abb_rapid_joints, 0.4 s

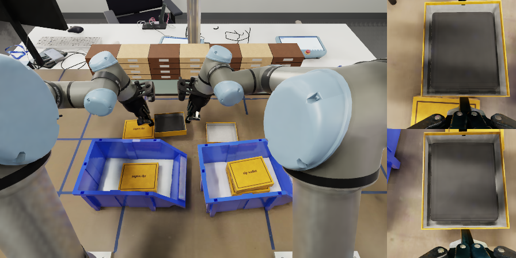R joints 105 -57 91 -126 -70 -81, 582 21 82, -7 34 -94, 99 12 -3, 0. L joints -89 -111 -109 -50 71 84, 563 168 85, 1 -33 -94, -99 -13 3, 0. Camera 0 0 759, 62 0 -78, 0 -100 0
T_ROB_R: MoveAbsJ [104.9,-57.0,90.7,-125.8,-69.6,-81.5], vmax, fine, tool0;
T_ROB_R: g_MoveTo 0.0;
T_ROB_L: MoveAbsJ [-88.8,-111.2,-108.5,-49.7,71.5,84.1], vmax, fine, tool0;
T_ROB_L: g_MoveTo 0.0;

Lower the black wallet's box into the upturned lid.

T_ROB_R: MoveAbsJ [89.4,-65.6,103.5,-121.5,-67.4,-92.8], vmax, fine, tool0;
T_ROB_L: MoveAbsJ [-105.1,-118.8,-95.8,-56.0,72.9,72.6], vmax, fine, tool0;
